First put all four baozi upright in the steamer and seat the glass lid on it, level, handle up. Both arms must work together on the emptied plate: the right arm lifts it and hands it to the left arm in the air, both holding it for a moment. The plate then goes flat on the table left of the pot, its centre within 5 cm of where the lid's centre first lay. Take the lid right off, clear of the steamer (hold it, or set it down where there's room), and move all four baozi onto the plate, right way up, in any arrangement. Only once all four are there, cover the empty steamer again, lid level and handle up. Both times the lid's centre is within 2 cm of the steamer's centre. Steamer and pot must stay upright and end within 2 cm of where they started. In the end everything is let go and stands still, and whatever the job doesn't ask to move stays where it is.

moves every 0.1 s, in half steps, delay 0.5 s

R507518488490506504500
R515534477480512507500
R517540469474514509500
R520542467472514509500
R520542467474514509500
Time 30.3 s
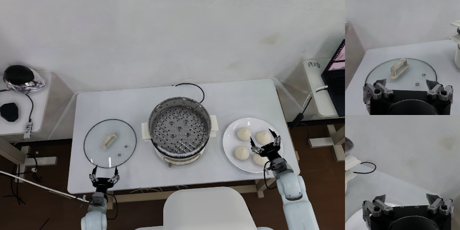C562 R593795382483535592591469528090e611768223 L413821356498540592599513496090e432777199

R520542467474516509500e518484503
R520544467472516509500e536470510
R520546465472512505500
R522546467472514505500
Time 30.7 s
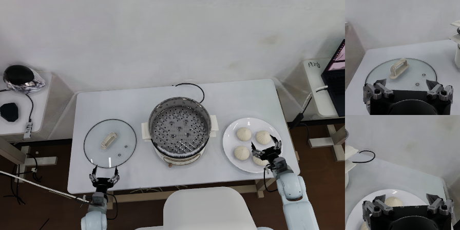C562 R596803376488549586594478525090e611767222 L413821356498540592599513496090e432777199

R524550463470512505500e592394544
R515530477480504501500e564420537
R517526483482502497500
R513532483482506501500
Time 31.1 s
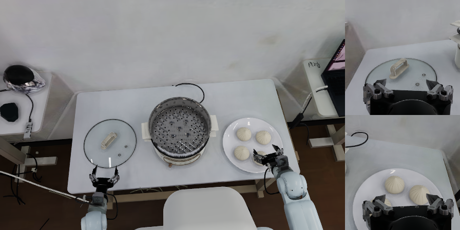C562 R599813369493565576598490517090e615763224 L413821356498540592599513496090e432777199

R513528487484508503500
R510520490488504501500e529458531
R510516498492502498500e526458535
R508516500492500498500
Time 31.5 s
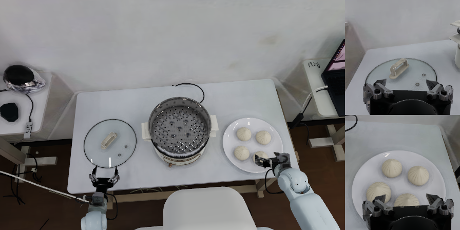C562 R602821363496577564599497510090e629748230 L413821356498540592599513496090e432777199

R506516502492500498500
R506514504494500500500e518468535
R502512504496500500500e522456539
R510512500494500496500
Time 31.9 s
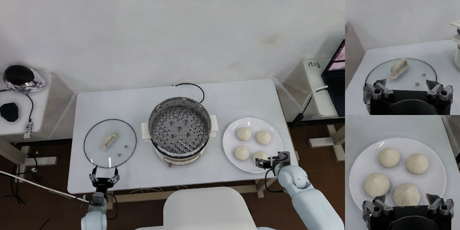C562 R604826361496582556600500506090e633743236 L413821356498540592599513496090e432777199

R506510502494500498500
R504506502e509478522
R504500504e509476516
R508500500
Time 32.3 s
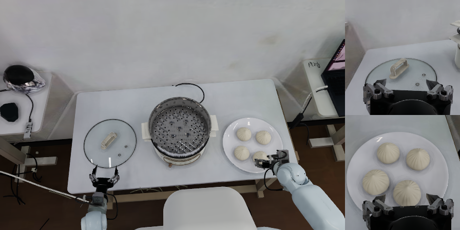C562 R604830361496585553600501505090e636738241 L413821356498540592599513496090e432777199

R504500500
hold
hold
hold
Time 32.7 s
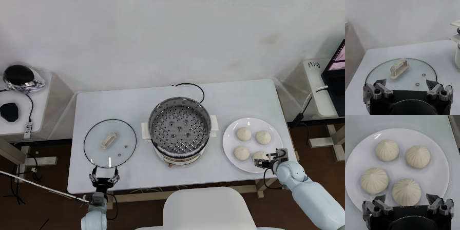C562 R604831361496586550600501505090e638735246 L413821356498540592599513496090e432777199

hold
R500518508
R499536516
R493550520e491530526
R491552524e491528532
R495548524
R495540526
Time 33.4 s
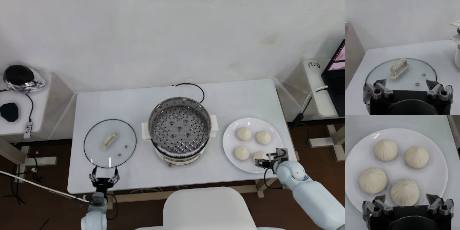C562 R605832361497587550600500505090e638734247 L413821356498540592599513496090e432777199

R491524514500500502493e493514518
R494508506500500502493e501496512
R500498504500500500486
R502498502502500500486
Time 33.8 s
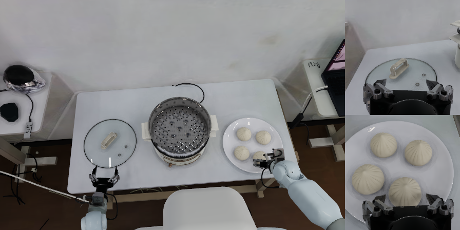C562 R605841365498587550600499505090e636739251 L413821356498540592599513496090e432777199

R500500500500500500486
R498502498500500500486
R498500500500500500486
R498500500500500500487
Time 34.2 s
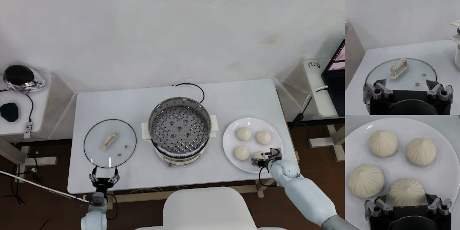C562 R604846367497587550600500505083e635743254 L413821356498540592599513496090e432777199

R498500500500500500493
R498500500500500500493
R498484500500500500493
R498468500
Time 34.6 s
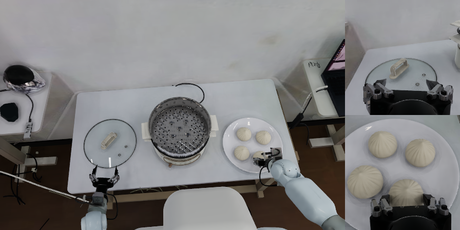C562 R604845367497587550600500505069e635743254 L413821356498540592599513496090e432777199

R504444502e523438513
R506430502e527418517
R510434504
R508444506
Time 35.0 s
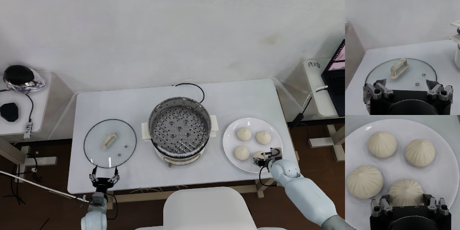C562 R604845367497587550600500505069e636742254 L413821356498540592599513496090e432777199

R506470504
R506488504
R504498500
Re502490504
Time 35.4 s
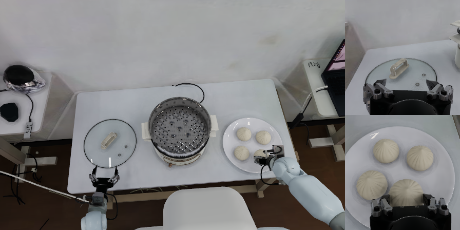C562 R603837366497587549600501505069e639733255 L413821356498540592599513496090e432777199

hold
R502496504
R500496504
hold
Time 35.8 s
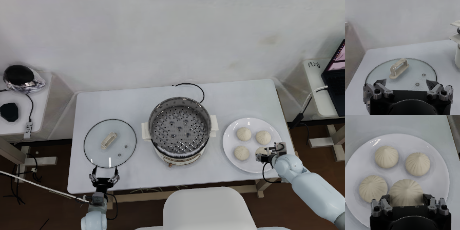C562 R604830367497587550600500505069e640727256 L413821356498540592599513496090e432777199

hold
hold
hold
R484482507
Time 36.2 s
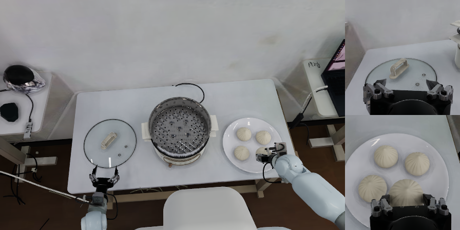C562 R604830367498587550600500505069e640727256 L413821356498540592599513496090e432777199

R469466515
R453450524
R449446526e497510520
R445444527e497508526
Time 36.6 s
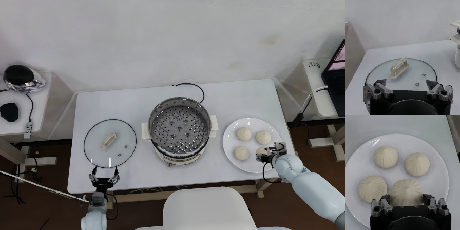C562 R604830367497587550600500505069e640727257 L413821356498540592599513496090e432777199

R449444528
R449444530
R445446527
R445444527e496494544
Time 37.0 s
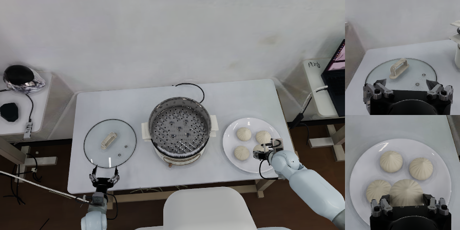C562 R598824369498587549600499505069e640729258 L413821356498540592599513496090e432777199

R449444528
R451440530
R449440530
R445442529
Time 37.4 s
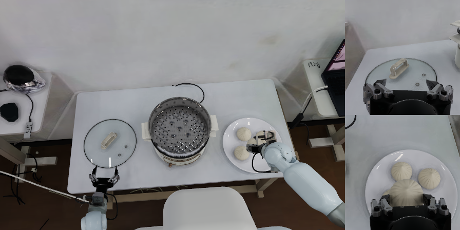C562 R589813374498587549600499504069e638732263 L413821356498540592599513496090e432777199

R444444531
R438450531
R434456531502494502490
R430466533502494502490e475500563
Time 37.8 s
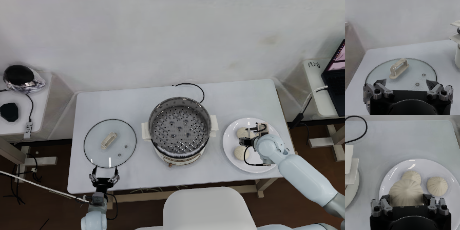C562 R580803378498587549600500504069e637731272 L413821356498540592599513496090e432777199

R434468535502494500490
R428476533502492500490
R426484533502492500490
R425492531500492502490e465494564
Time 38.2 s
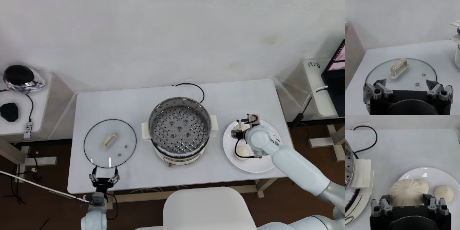C562 R569794383498587549600500505069e634732282 L413821356498540592599513496090e432777199

R425496531500492502490e465484562
R430494535500492500490
R426496533500490500490
R425498531500490500490
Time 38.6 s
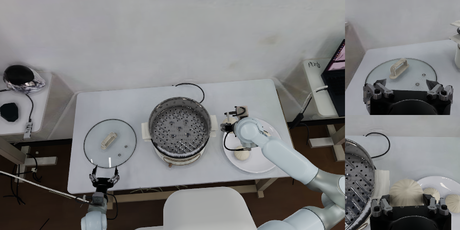C562 R559789388496587550600499508069e629733292 L413821356498540592599513496090e432777199

R427500531500492500490e457478556
R426498533502492500490e457468556
R430494533502490498490
R428496533502490500490
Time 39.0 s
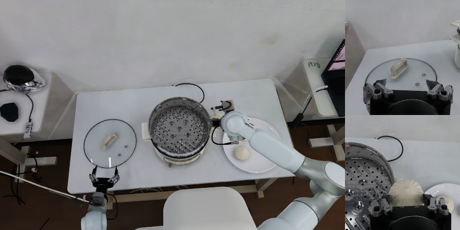C562 R544788395493587549599500513069e621732305 L413821356498540592599513496090e432777199

R425498531500492502490
R427502529500492500490e448468548
R425504529500492500490e448458548
R437516529500492498490
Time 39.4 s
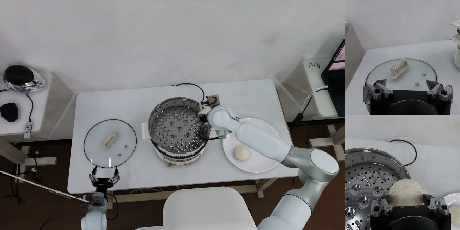C562 R530788401491587549598500519069e612729316 L413821356498540592599513496090e432777199

R437528527
R445548519
R449558516e455490526
R470540507e473470519
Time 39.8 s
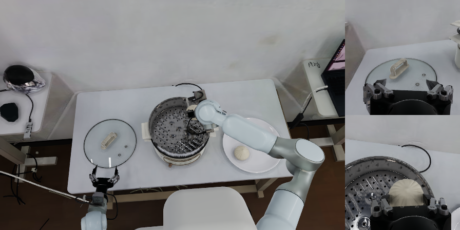C562 R517789407488587548597500524069e603727324 L413821356498540592599513496090e432777199

R484528507
R481528511
R480538507
R482530503e479482511
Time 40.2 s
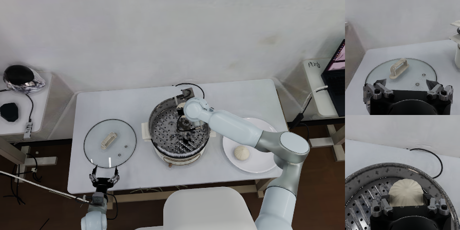C562 R506795412486587548597501526069e593726330 L413821356498540592599513496090e432777199

R490524502e487474511
R498516504
R498516502
R496516500
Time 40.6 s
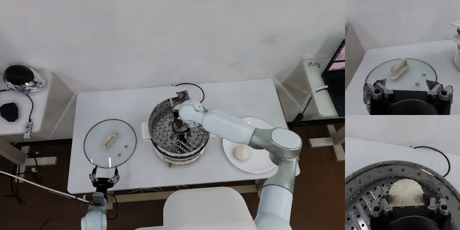C562 R502802414487587548596500526069e588724333 L413821356498540592599513496090e432777199

R496518498e494484506
R498518500e492480506
R500514502
R498508502
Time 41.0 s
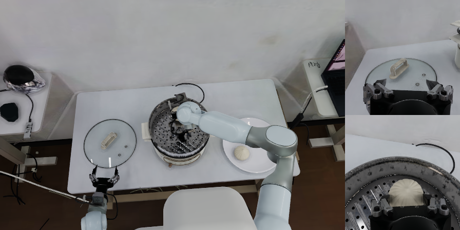C562 R500806414487587548596500526069e586722334 L413821356498540592599513496090e432777199

R496504500500498500522
R496502500500498500522e496490502
R498502500500500500516e498490502
R498500502502500500505
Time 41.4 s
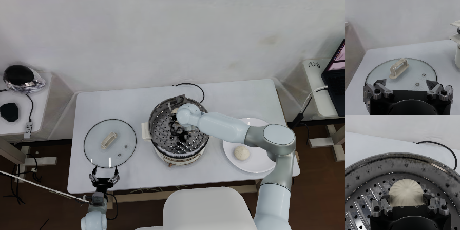C562 R500810414487587548596500526069e585720335 L413821356498540592599513496090e432777199

hold
hold
hold
hold
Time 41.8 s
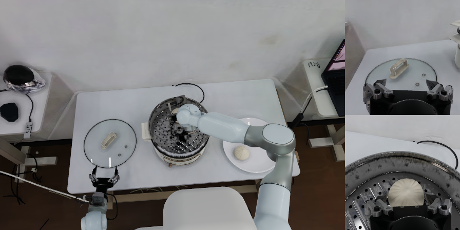C562 R500811414487587548596500527087e584720335 L413821356498540592599513496090e432777199

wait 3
R500470500
R500442500
R510414500
R520404497
R541428488
R557454481e555458477
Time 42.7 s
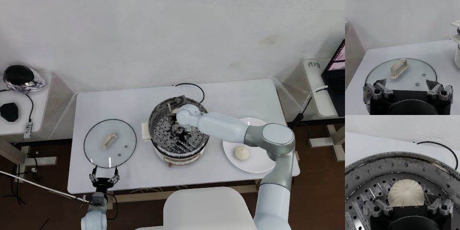C562 R500810414486587548596500527089e584719335 L413821356498540592599513496090e432777199

R571480471e559466471
R573484471500504498500
R571494469500506500500
R571498469500508500500
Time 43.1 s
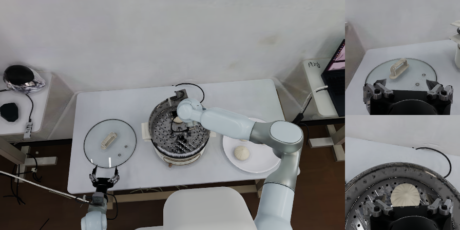C562 R501795412486587548596500528089e589712334 L413821356498540592599513496090e432777199

R574500467500508498500
R572498467500506500500
R572500467500506500500
R574500467500508500500e552486454
